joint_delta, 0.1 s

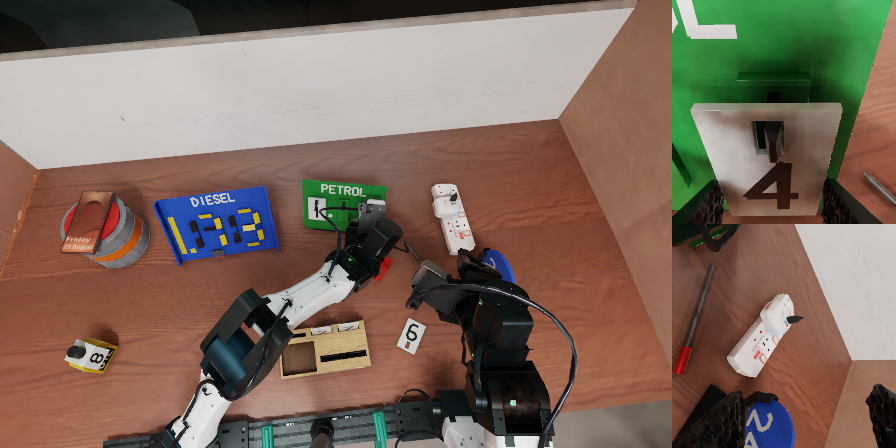R joints -5 35 45 -40 0 -70, 243 -275 264, 86 -9 -50, 44 -38 81, 58. L joints -53 131 94 -4 -30 -24, 439 -152 79, 80 -18 -57, -23 -97 -1, 43. Camera 49 -50 878, 45 -3 -89, -10 -99 -2

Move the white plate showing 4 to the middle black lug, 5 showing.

R463527535467449465499 L488416407518518497489
